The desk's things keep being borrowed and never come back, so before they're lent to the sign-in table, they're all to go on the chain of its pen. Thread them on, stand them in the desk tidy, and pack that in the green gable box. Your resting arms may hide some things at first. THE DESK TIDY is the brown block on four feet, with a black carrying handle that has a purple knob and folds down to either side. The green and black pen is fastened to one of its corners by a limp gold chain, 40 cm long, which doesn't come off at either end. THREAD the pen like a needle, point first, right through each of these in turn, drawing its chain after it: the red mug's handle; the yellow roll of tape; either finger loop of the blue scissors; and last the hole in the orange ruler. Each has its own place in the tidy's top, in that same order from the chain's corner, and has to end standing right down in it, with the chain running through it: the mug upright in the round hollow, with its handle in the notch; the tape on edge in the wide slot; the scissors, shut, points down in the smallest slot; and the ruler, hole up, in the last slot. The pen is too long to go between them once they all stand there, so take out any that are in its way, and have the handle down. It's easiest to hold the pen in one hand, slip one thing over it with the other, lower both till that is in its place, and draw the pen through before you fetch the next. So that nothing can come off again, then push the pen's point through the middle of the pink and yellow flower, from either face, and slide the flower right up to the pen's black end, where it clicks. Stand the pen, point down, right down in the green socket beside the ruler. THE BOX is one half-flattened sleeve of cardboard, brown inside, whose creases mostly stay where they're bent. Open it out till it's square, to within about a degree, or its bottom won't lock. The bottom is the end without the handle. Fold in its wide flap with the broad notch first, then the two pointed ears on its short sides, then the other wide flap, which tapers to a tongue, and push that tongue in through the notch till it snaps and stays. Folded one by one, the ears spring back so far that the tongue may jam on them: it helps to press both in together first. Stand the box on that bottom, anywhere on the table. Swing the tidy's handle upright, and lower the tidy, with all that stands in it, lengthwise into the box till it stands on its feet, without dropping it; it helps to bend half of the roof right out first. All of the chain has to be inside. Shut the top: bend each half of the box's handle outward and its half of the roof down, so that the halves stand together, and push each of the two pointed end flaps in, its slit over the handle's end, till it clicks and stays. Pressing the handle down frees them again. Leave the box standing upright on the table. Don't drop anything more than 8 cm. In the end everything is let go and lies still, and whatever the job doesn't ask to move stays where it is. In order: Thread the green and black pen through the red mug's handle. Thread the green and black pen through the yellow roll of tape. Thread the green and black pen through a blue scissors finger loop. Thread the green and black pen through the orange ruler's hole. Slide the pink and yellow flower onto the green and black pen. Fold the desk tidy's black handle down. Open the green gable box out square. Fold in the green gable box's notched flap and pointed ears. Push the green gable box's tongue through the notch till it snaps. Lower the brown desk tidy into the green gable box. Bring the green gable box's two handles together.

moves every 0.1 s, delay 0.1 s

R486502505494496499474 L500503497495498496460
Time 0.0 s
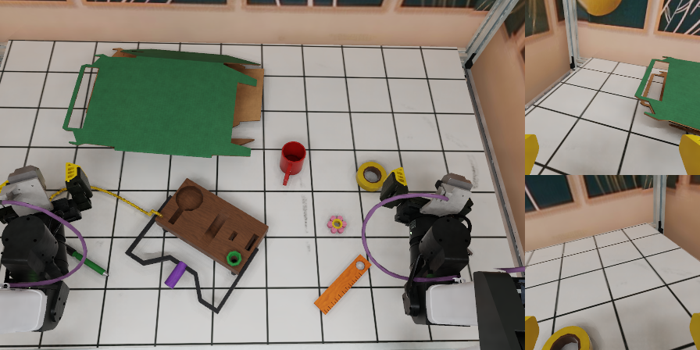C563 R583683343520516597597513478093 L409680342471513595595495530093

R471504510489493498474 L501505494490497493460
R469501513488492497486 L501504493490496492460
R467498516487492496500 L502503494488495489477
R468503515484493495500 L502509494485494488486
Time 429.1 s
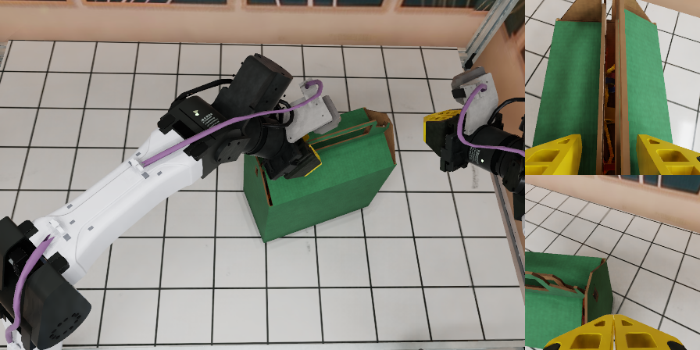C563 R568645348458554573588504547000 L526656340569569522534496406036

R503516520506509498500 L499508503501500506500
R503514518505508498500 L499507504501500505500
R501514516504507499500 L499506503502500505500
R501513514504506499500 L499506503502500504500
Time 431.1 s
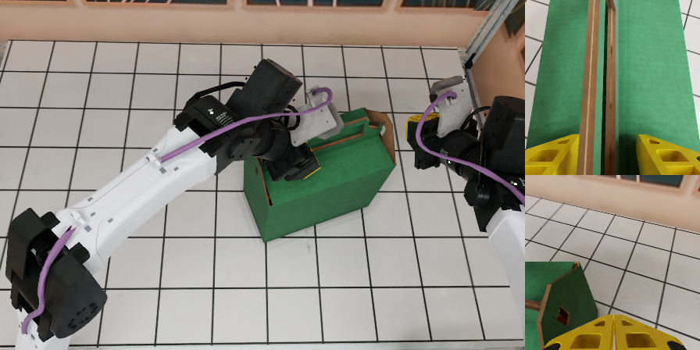C563 R568655355469551580593500537000 L526662342563574522535499406036

L499505498
L499505498
L499504498
L499504498
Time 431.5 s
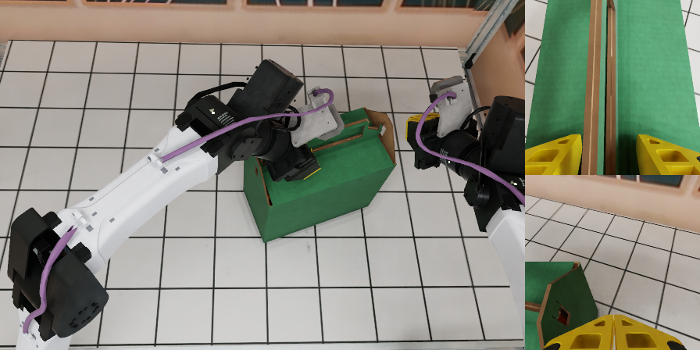C563 R568655355469551580593500537000 L526663342562575522534499406036

L499502499
L499502499
L499502499
L499501499
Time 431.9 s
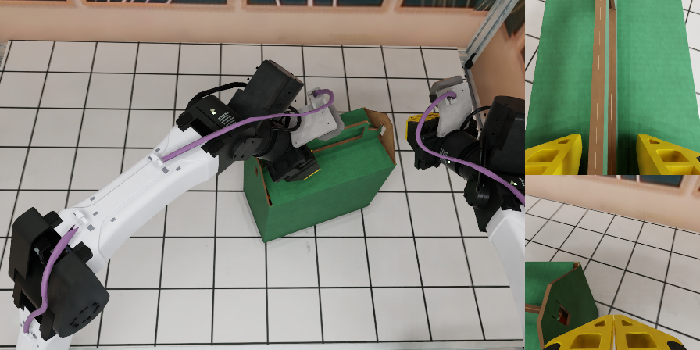C563 R568655355469551580593500537000 L526663342562575522534499406036

L499501499
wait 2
L500501499500500500495
L500500500500500500495
L500501499500500500494
L500501499499500500494
L500501499499500500494
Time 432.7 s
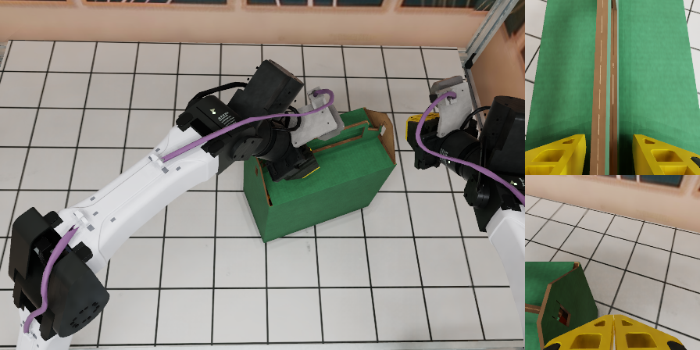C563 R568655355469551580593500537000 L526663342562575523535500406029

L500501498499500500494
L500500499499500499494
L500501499499500499494
L500501498499500499494
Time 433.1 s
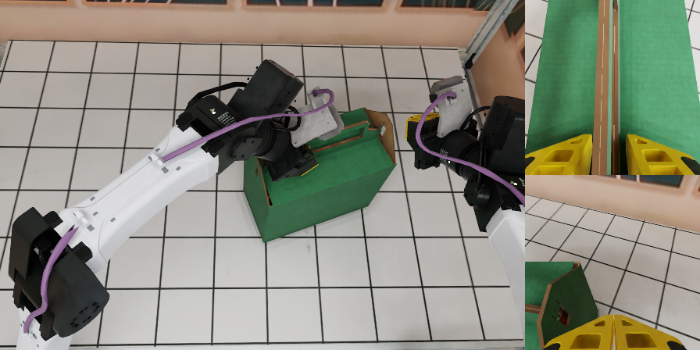C563 R568655355469551580593500537000 L526663343562575523535500406021

L500501498499500500494
L500502497499500500494
L500502497499500500494
L499502498499500500495
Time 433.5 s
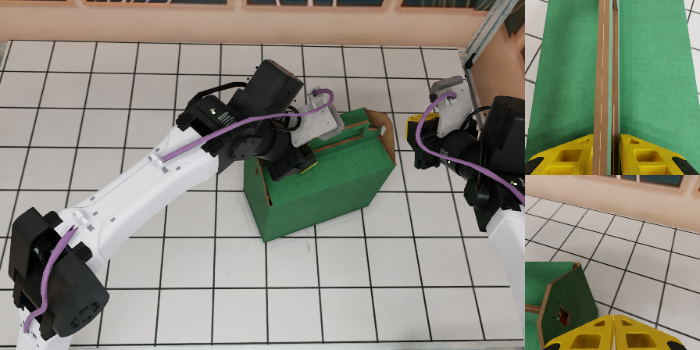C563 R568655355469551580593500537000 L526663343562575523535500406014

L499502499499500500495
L498502499500499501495
L498502501500499501495
L497502501500499501495
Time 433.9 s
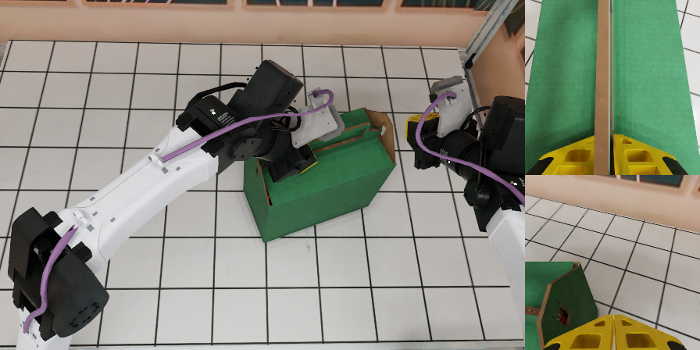C563 R568655355469551580593500537000 L527663342563575521534498406006

L498502502
L497502502
L498502502501499502507
L498502502
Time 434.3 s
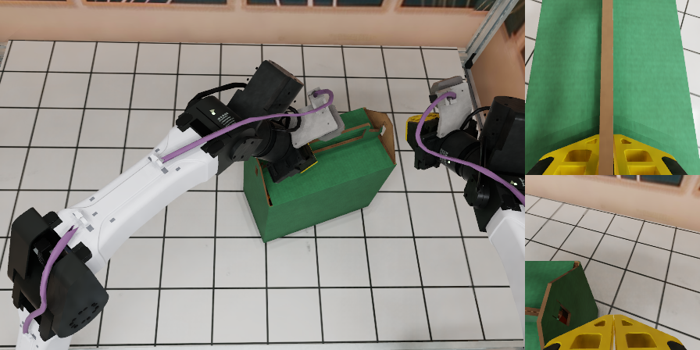C563 R568655355469551580593500537000 L527663342563575521534498406005

L498502502
L499501502
L499501502
L499501502
L499501502
L499501502
L499501502
L499501502
L499501501
L499501501
L499501502
L499501502
R494499498 L499501501
R488499496 L499501501
R484498494 L499501502
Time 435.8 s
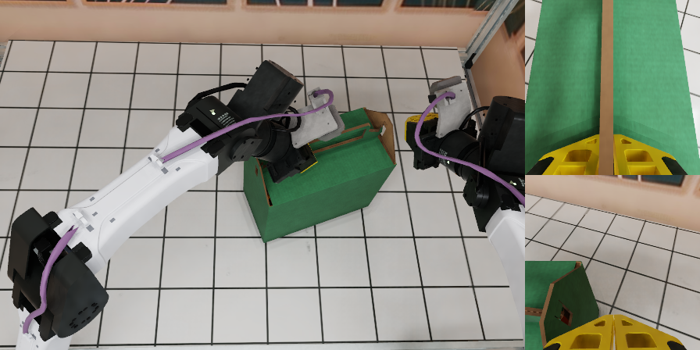C563 R567655355467551579593500538000 L527663342563575521534498406005

R486498493 L499501502
R489498492500503500500 L499501501
R491499491500504500500 L499501501
R492502490500504500500 L499501501
